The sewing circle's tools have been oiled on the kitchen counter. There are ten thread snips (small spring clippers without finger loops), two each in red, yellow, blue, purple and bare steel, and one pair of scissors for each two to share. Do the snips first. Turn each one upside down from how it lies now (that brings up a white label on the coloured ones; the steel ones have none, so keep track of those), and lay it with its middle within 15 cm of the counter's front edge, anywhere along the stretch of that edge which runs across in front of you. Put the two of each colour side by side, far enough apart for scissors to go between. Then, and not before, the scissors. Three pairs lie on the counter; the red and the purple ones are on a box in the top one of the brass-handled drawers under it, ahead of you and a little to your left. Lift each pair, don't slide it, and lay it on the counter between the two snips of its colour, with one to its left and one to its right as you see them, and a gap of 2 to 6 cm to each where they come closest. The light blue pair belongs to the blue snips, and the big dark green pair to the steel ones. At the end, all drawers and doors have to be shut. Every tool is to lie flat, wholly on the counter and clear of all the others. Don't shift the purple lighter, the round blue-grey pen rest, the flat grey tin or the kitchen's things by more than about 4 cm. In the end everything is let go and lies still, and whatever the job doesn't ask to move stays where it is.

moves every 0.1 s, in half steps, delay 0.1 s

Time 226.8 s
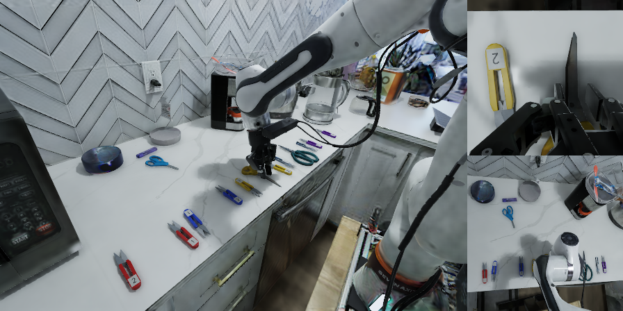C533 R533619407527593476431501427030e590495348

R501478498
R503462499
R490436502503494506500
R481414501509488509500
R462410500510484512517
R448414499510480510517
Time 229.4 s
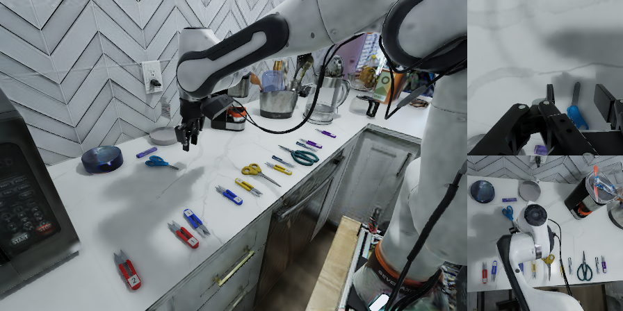C533 R461599416488599505464501407047e571502352

R422502515504486509500
R426502515504488509500
R432502513504488509500
R433500512502488508500
R447500510501490507500
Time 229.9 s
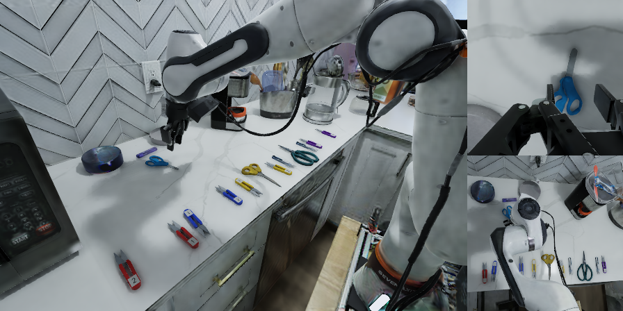C533 R451600417482598507469501405047e565506354

R452502509502488508500
R459504510502488508500
R461504509502488508500
R467504507502488508500
R468504508502490508500
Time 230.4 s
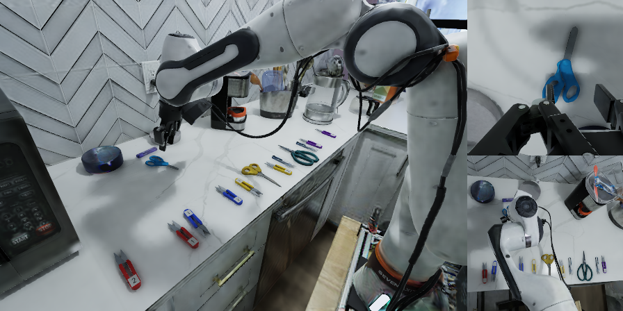C533 R444601418477597508473501404047e561508356

R469502506501490507500
R470502505501490507500
R472500506501490507500
R479500505502492505500
R484498505501494503500
